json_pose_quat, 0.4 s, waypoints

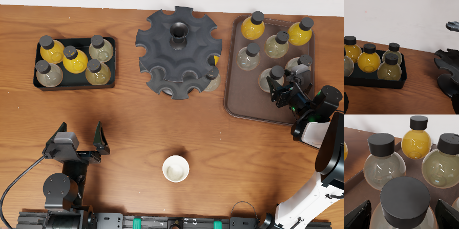R 460 -308 91, 88 39 -28, 40 -92 -1, 60. L 243 252 193, 100 1 -8, 2 -99 16, 93. Camera 37 26 905, 33 0 -94, 3 -100 2
{"right": {"position": [0.460, -0.308, 0.091], "rotation": [0.127, -0.783, -0.159, -0.587], "gripper": 0.060}, "left": {"position": [0.243, 0.252, 0.193], "rotation": [0.052, 0.732, 0.062, 0.676], "gripper": 0.093}}

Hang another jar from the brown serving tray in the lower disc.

{"right": {"position": [0.472, -0.307, 0.102], "rotation": [0.122, -0.775, -0.157, -0.599]}}
